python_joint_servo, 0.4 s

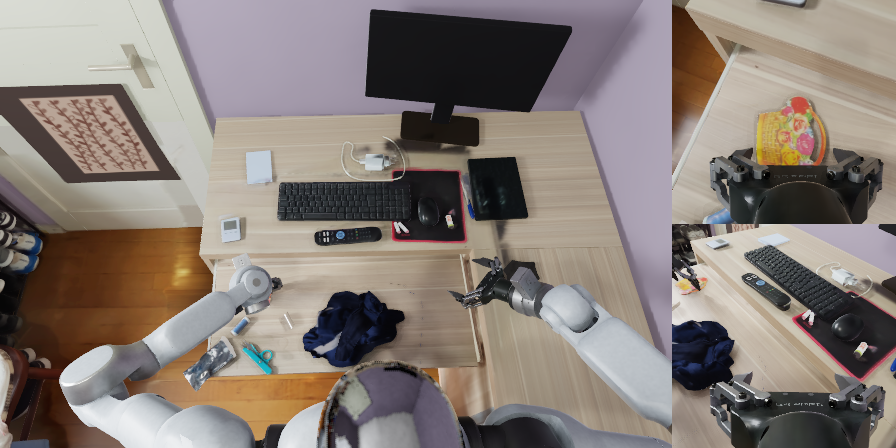R joints -112 9 49 119 51 -19 -20, 409 -268 190, 54 50 -68, 73 -68 8, 102. L joints 32 -35 37 -102 -123 15 -68, 446 268 9, 29 11 -95, 35 -94 0, 101. Camera -9 42 1314, 46 0 -89, -4 -100 -1
right.servo_j([-1.962, 0.156, 0.859, 2.074, 0.886, -0.340, -0.345])
right.gripper.move(0.102)
left.servo_j([0.554, -0.605, 0.649, -1.782, -2.149, 0.254, -1.179])
left.gripper.move(0.101)

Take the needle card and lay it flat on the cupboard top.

left.servo_j([0.557, -0.615, 0.655, -1.759, -2.137, 0.256, -1.164])
left.gripper.move(0.102)
